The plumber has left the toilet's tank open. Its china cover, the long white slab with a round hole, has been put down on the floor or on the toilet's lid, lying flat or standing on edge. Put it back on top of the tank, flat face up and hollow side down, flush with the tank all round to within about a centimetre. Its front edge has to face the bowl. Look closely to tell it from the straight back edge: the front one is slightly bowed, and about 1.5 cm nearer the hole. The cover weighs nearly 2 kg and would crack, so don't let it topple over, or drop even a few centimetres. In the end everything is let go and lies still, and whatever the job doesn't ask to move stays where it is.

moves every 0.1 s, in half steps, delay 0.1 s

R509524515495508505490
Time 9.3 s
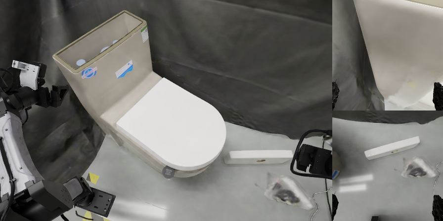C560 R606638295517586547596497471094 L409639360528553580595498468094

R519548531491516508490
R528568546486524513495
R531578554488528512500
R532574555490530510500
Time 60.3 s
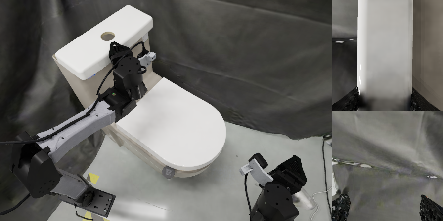C560 R593646294566516574509401513070 L459619384455498589498600501038

L509530507500506500490
L507530507
L509530507
L510528509
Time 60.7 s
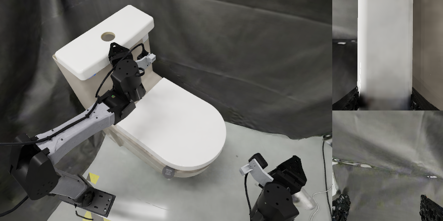C560 R593646294566516574509401513070 L459619383457497590498600502038

L508528509
L508528509
L508526509
L505530507498500498528
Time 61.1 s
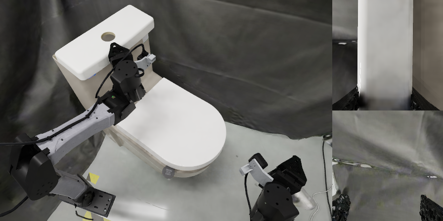C560 R593646294566516574509401513070 L459619383457496590498600503038

L503532504498500498528
L518528499494494501525
L536548496473488523500
L545548492467482530500
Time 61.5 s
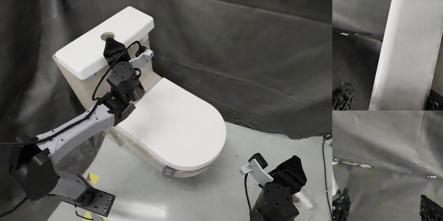C560 R593646294566516574509401513070 L459616382456492589514598515065

L558544492463478533500
L562542494461476535500
L561540492460478537500
L552540495460486539500
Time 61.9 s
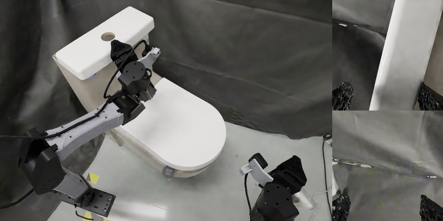C560 R593646294566516574509401513070 L465616379446496584517597515066

L537550502460492541500
L518578513456490550500
L514602520451490557500
L514602522449490559500
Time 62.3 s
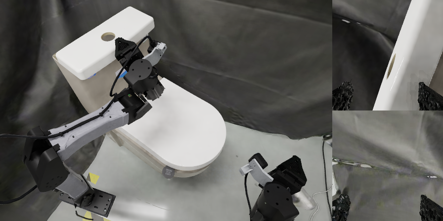C560 R593646294566516574509401513070 L468611377447496585525595520066

L514606524449492559500
L514608524449492559500
L513614526449492559500
L511614527449492559500
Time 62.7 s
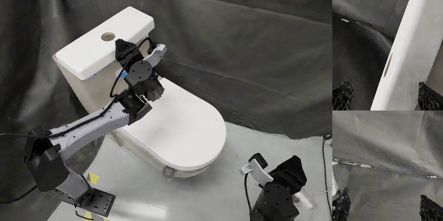C560 R593646294566516574509401513070 L468613377447496585525595520066

L511608527449492559500
L515602526449492559500
L517598526449492559500
L517598526449492559500
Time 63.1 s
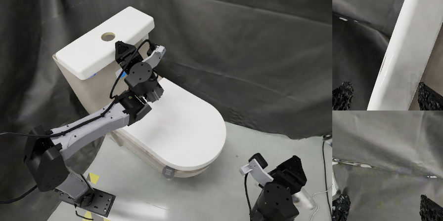C560 R593646294566516574509401513070 L467615377446496584525595520066

L517598526449492559500
L516598524449492559500
L514592520451494559500
L508574513456496552500
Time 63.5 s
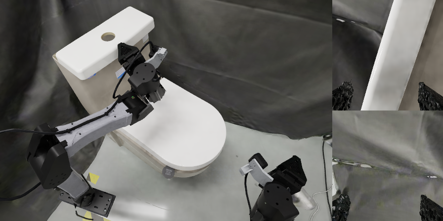C560 R593646294566516574509401513070 L469621379445498584518597515066

L503548508463496543500
L501530504471498533500
L500522502476498528500
L502516502481500521500
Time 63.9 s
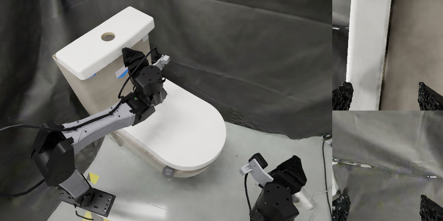C560 R593646294566516574509401513070 L469625380445499583506600505066

L502514502485500517500
L502512502490500512500
L502506502493500507500
hold
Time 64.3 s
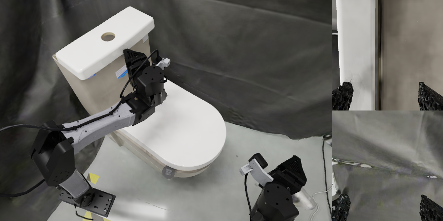C560 R593646294566516574509401513070 L469627380445500583499600499066

hold
hold
hold
hold
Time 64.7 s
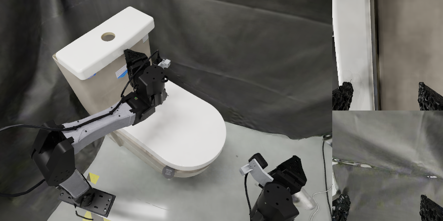C560 R593646294566516574509401513070 L469627380445501583497600497066

hold
L489498508
L478500514
L473500521
L475502520
